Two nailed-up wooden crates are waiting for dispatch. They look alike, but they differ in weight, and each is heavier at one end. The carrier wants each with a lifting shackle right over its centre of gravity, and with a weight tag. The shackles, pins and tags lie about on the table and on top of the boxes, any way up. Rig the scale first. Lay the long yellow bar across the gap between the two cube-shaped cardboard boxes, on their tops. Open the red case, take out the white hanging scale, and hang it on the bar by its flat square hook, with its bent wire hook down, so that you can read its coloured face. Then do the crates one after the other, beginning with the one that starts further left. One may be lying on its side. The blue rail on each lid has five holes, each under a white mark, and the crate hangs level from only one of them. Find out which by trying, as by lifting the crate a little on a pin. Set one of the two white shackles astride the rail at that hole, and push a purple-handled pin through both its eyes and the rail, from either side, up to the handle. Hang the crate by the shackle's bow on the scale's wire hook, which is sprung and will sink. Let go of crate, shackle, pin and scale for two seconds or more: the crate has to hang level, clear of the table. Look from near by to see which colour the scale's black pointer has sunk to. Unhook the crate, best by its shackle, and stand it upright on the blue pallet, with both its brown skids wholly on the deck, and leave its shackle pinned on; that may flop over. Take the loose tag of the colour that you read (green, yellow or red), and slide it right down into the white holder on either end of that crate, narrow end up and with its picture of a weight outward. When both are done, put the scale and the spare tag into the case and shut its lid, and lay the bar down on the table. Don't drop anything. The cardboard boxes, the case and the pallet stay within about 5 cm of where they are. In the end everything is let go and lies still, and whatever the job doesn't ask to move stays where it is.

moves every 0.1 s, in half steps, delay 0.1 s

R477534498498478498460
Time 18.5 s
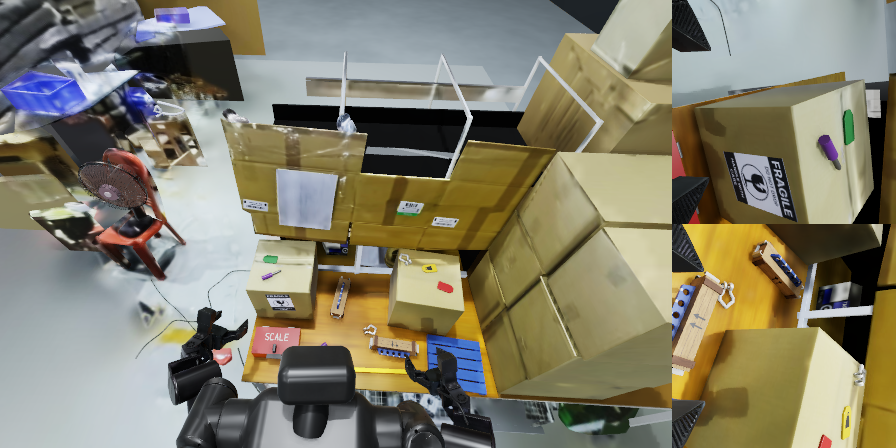C550 R574769336482557580597499522103e559730204 L409772370525558577595500469103e416762250

R455566498495456497460
R439594491491446497460e608472523
R435596491491444497460e609484539
R431600488491442497466
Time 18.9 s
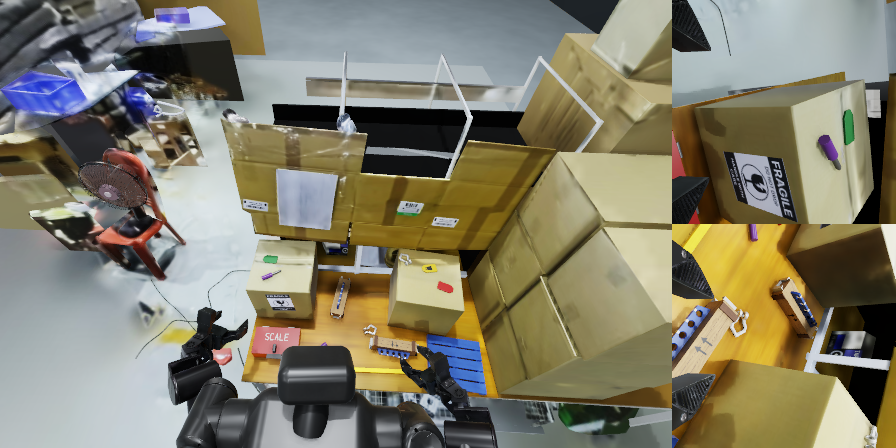C550 R565781336461560570586497550063e572727208 L409772370525558577595500469103e416762250

R430594494493444497476
R430588494495444495487
R430584496495442495500
R433576498495442493500
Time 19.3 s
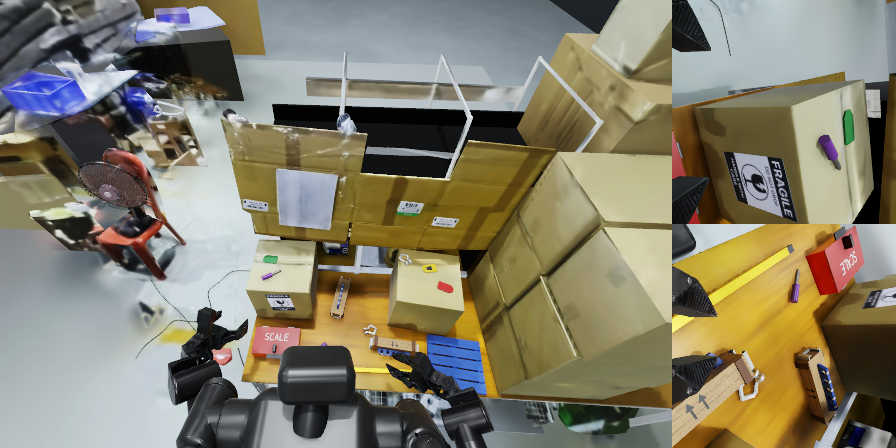C550 R552798334442563551564497577035e588729219 L409772370525558577595500469103e416762250

R433570500495442493500
R437556501497446492500
R445546502497448492500
R456530504497456494500
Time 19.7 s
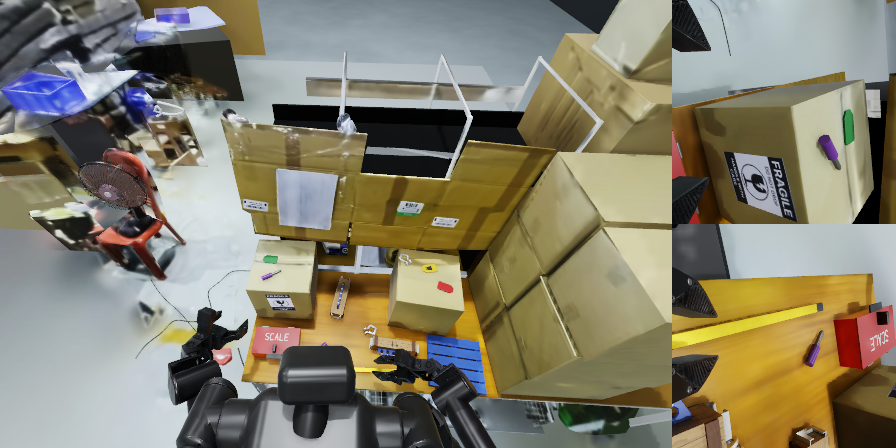C550 R538813331430569518524499597034e599735241 L409772370525558577595500469103e416762250

R465520508499466496500
R481508508500482498500
R493502507
hold
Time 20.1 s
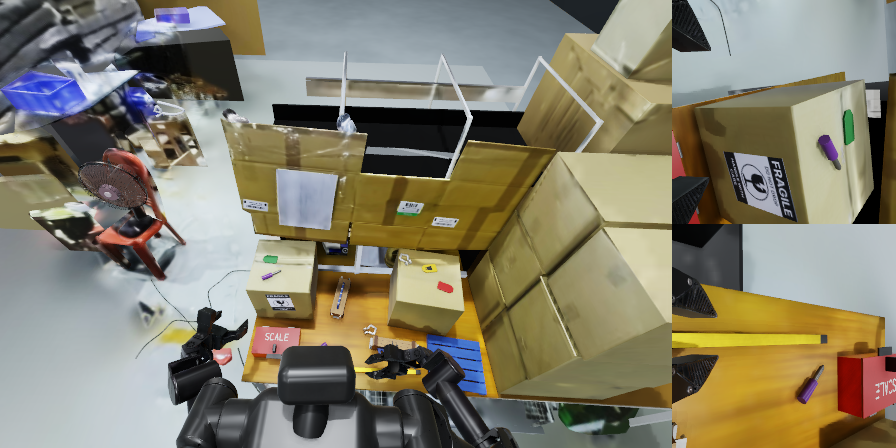C550 R532817332429571503504500600034e600740253 L409772370525558577595500469103e416762250

hold
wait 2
R498518502
R495536505
R491536504
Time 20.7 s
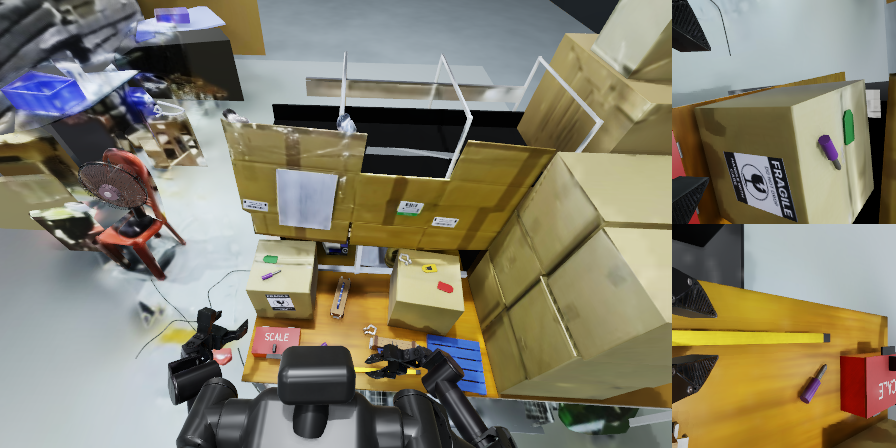C550 R532819332429571503504500600034e599741254 L409772370525558577595500469103e416762250

R491528504
R491522504
R490522502
R492512501
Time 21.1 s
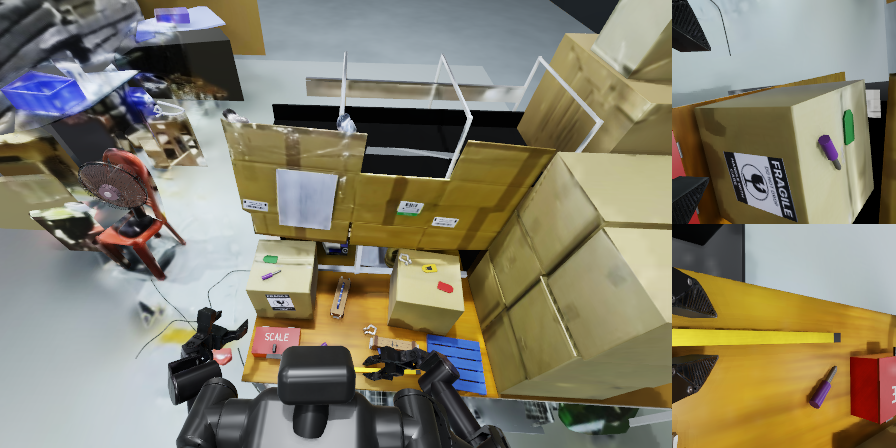C550 R530825333429571502504501600034e596744255 L409772370525558577595500469103e416762250

R496504503
R501500504502500500466
R500500502502500500466
R500500500500500500475
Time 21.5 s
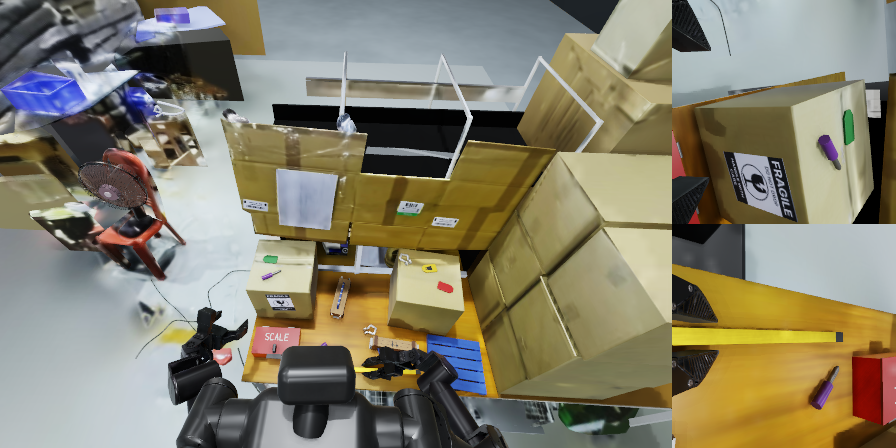C550 R530826333429571503504500600021e595745256 L409772370525558577595500469103e416762250

R500500500500502500484
R500500500500502500484
R500500500500500500484
R500474500
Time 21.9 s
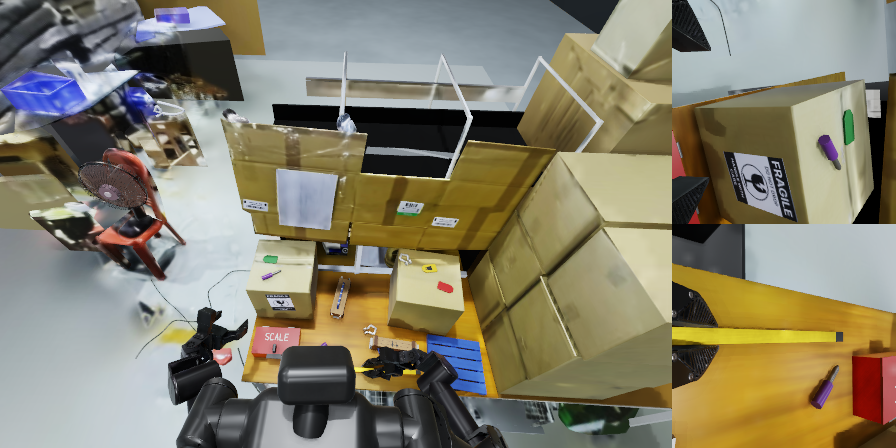C550 R530826333429571503504500600016e596744255 L409772370525558577595500469103e416762250

R500450500
R498458502
R500482500
R500496498
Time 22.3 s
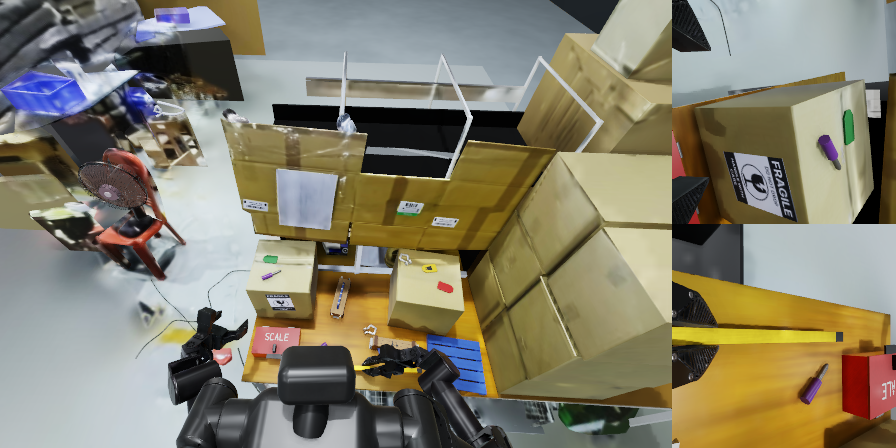C550 R530821333430571503504501600016e597742254 L409772370525558577595500469103e416762250

R500496500
R498494502
R498494502
R498494502
R498496502
R498496502
R500496502
R500496502
R500496502
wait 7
R494450513
R490400524
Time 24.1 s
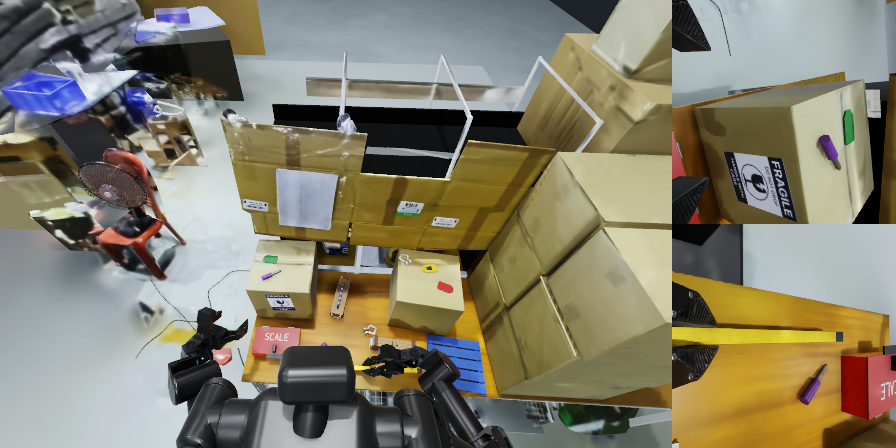C550 R529819333429571502504501600016e598742255 L409772370525558577595500469103e416762250

R487372543
R488378545
R488380555
R487380563
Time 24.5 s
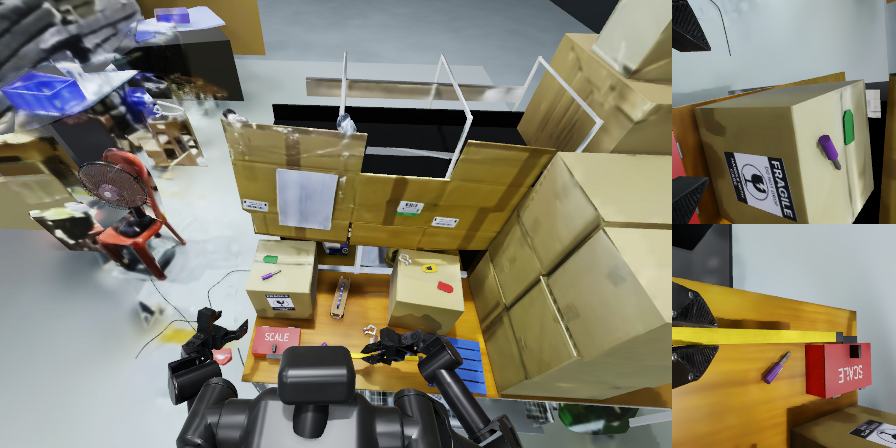C550 R527796339429571501504502600016e602739259 L409772370525558577595500469103e416762250

R487384574
R484386582506502499490
R482394591506502499490
R479398597506500501490
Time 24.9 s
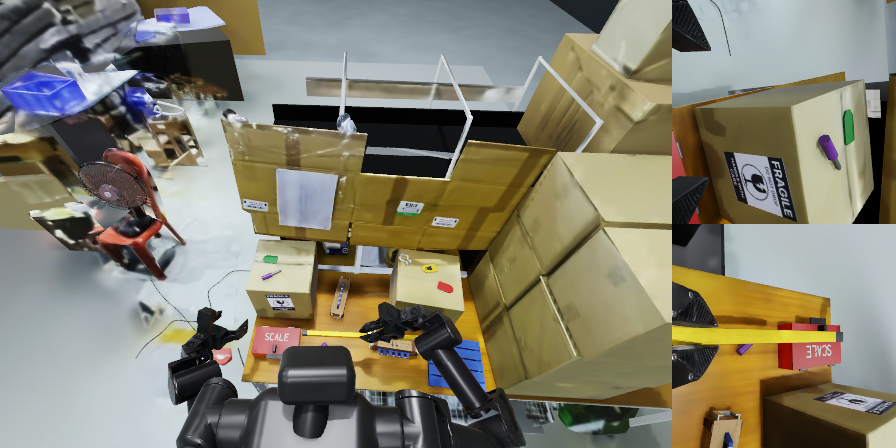C550 R524775352430571502505502600016e602738273 L409772370525558577595500469103e416762250

R481410609
R481420617
R480440626
R479456630
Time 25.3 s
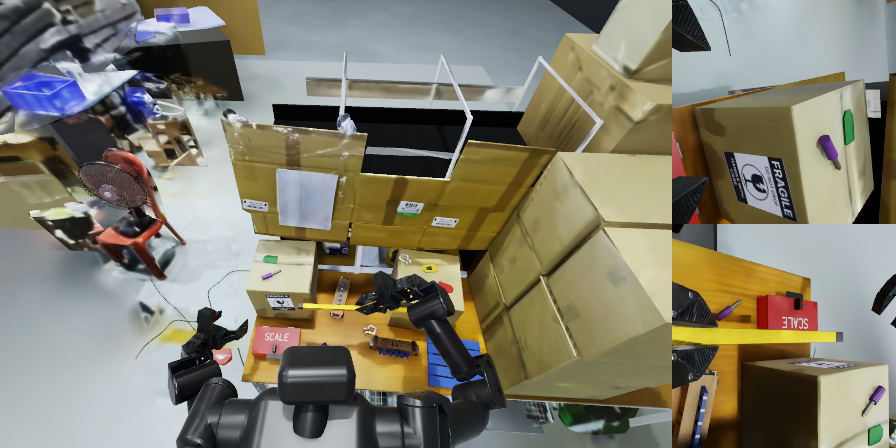C550 R521759373429571503505501600016e597736295 L409772370525558577595500469103e416762250

R482478613
R485492598
R491516563e477480543
R494530536e491488520
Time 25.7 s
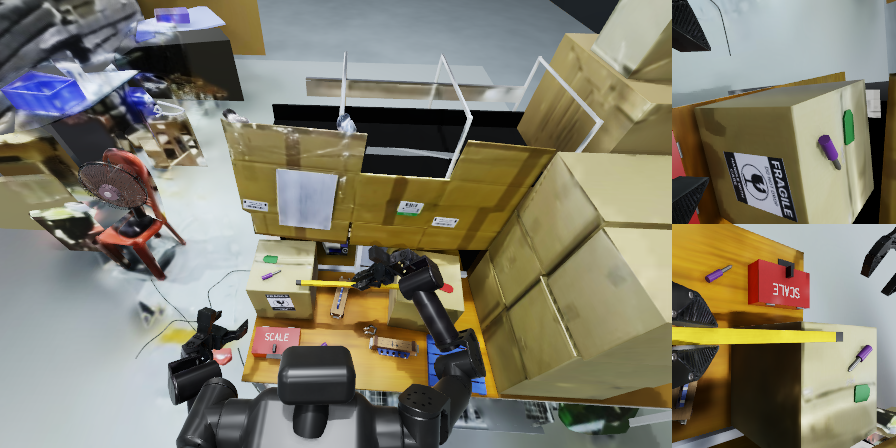C550 R518756393429570504505500600016e588732312 L409772370525558577595500469103e416762250

R503532516
R503526508
R498512502
R498508500
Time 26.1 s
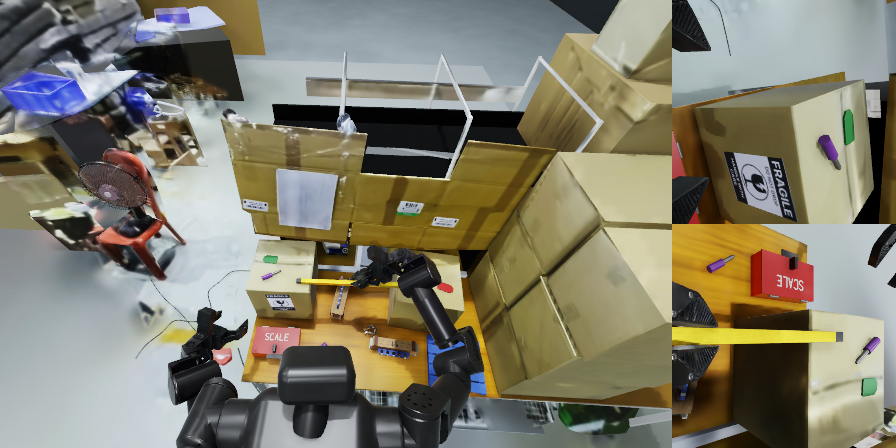C550 R518761396429571504505499600016e588732313 L409772370525558577595500469103e416762250

R498502502500502500520
R499502504500502500520
R498502502500502500518
R500504502498500500508
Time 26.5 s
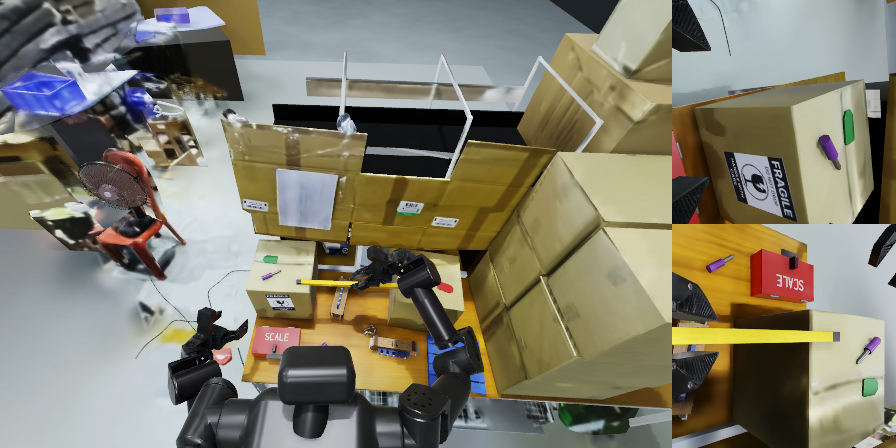C550 R517761396429571504505499600030e588732313 L409772370525558577595500469103e416762250

hold
R500504502
hold
hold
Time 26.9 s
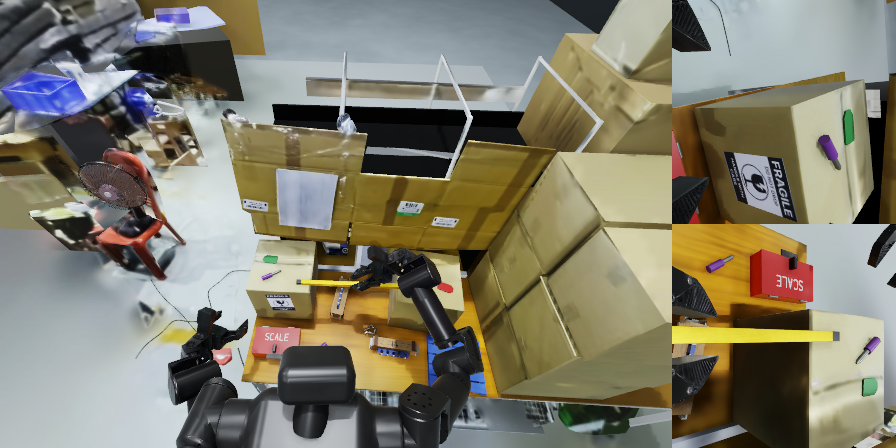C550 R517761396429570503505500600035e587732313 L409772370525558577595500469103e416762250

R500488502
R500472502
R500446502
R500430500
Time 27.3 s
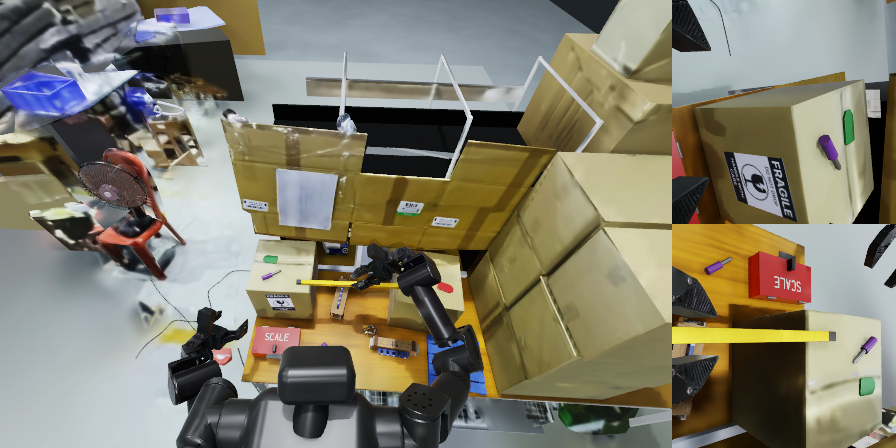C550 R517758396429570503505501600035e587730314 L409772370525558577595500469103e416762250

R503450504
R503480504e509484503
Re508492499
R504500501
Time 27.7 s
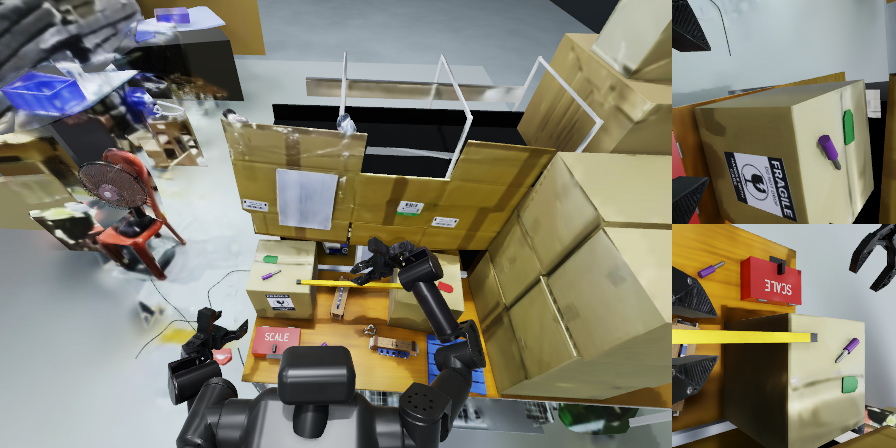C550 R517750396429570503504500600035e588727316 L409772370525558577595500469103e416762250

hold
hold
L518522478500500500460
L539544458500500500460
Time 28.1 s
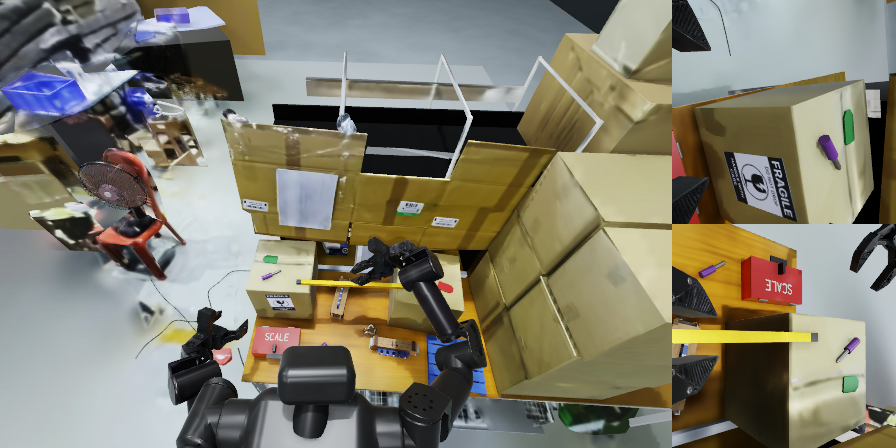C550 R517750396429570503505500600035e589727316 L409772370525558577595500469103e416762250

L550566440495502505460
L549572436490506514460e504444398
L544566441485514529460e435440420
L537558447482522544466
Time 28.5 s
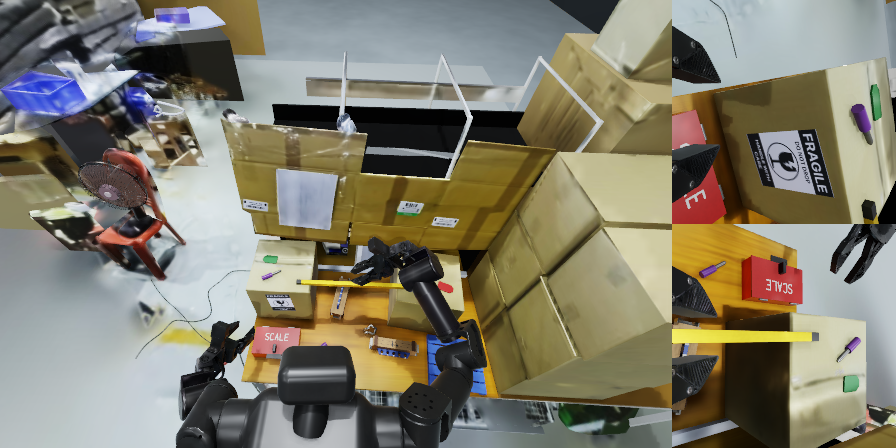C550 R517750396429570503505500600035e589727316 L417783361521562576594508467049e421755234

L538548454483530550480
L543546456484532548492
L545548457488536545500
L547550457489538543500
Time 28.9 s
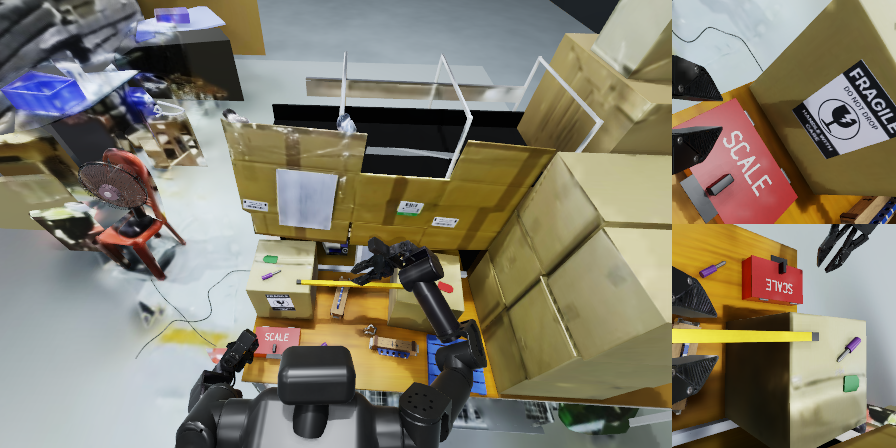C550 R517750396429570503505500600035e589727316 L421792353511574567582531453023e404747230

L543552456495540541500
L543550460503544540500
L540548460508540533500
L536544461509536527500
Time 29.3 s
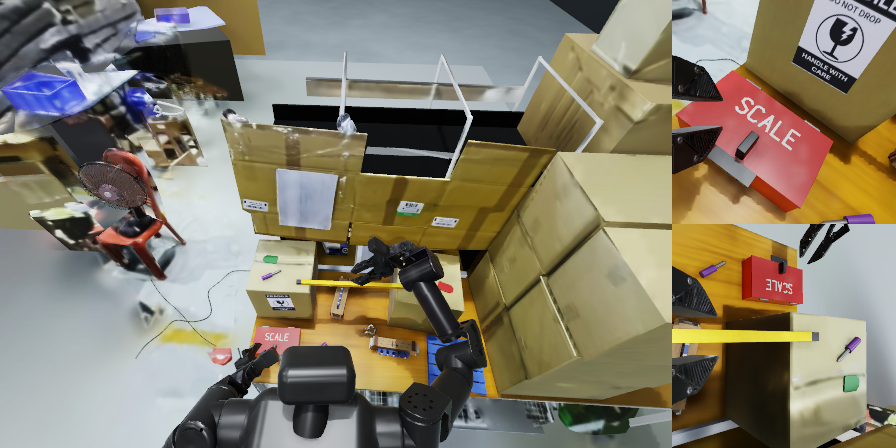C550 R517750396429570503505500600035e589727316 L430801346505576565551554433023e386740237

L528540466513532524500
L527536471518530523500e484474491
L527536471525530524500e490478488
L529538468529532523500
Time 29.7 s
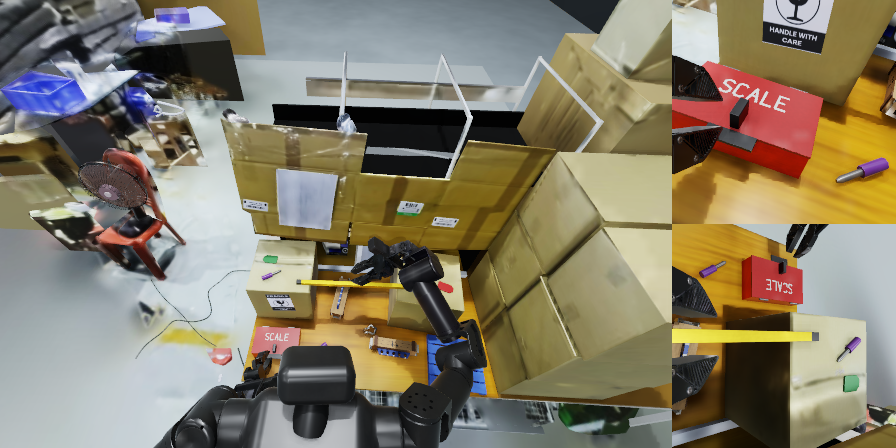C550 R517750396429570503505500600035e589727316 L436806342507567574525571434023e380735237

L529536470531532523500
L526530475533528523500
L523522482530522519500
L518518489525516516500
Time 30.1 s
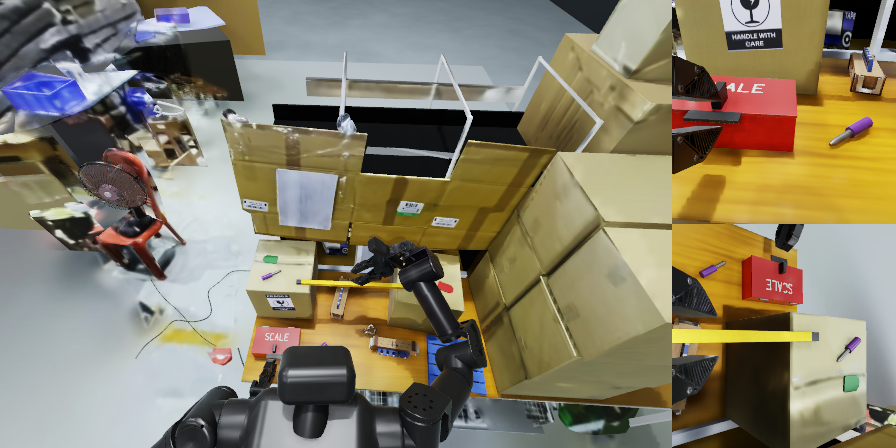C550 R517750396429570503505500600035e589727316 L441811337514549586500587451023e380734237

L511510496514508510500
L504506499
hold
hold
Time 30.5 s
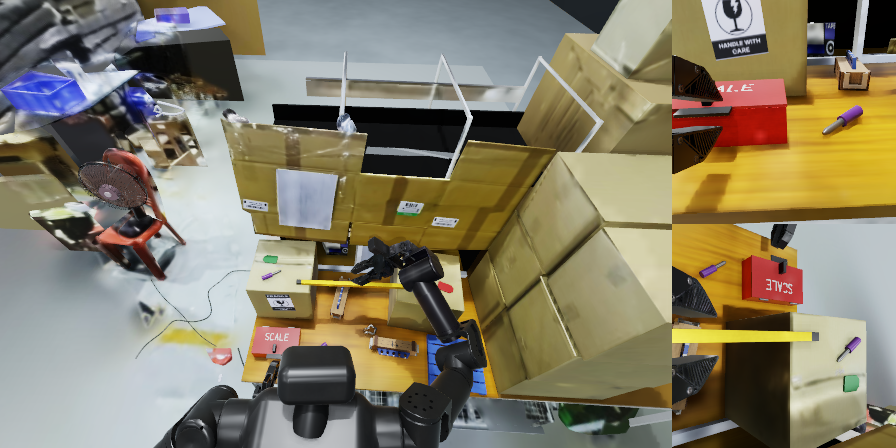C550 R517750396429570503505500600035e589727316 L443812336516542589492591459023e382736237

hold
L503506518
L506512535
L510512543
L510514543
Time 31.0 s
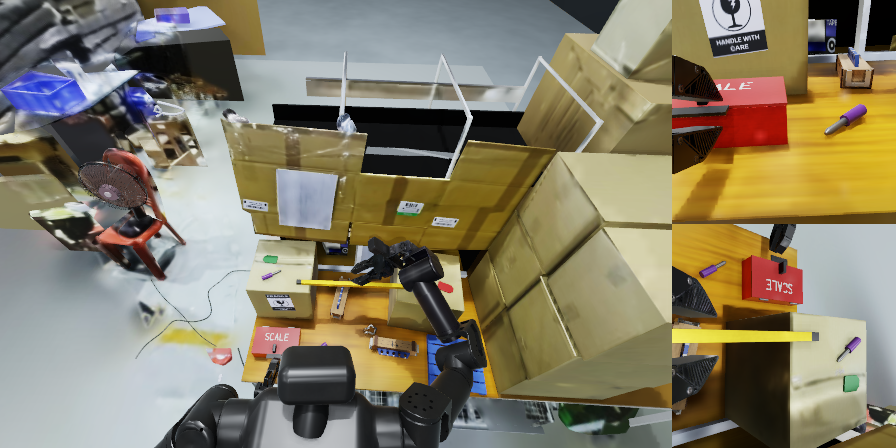C550 R517750396429570503505500600035e589727316 L444814340516543589492591458023e382738238

L507478529488500500500
L504440520476500502500
L503414526476502502500
L503420530476502504500
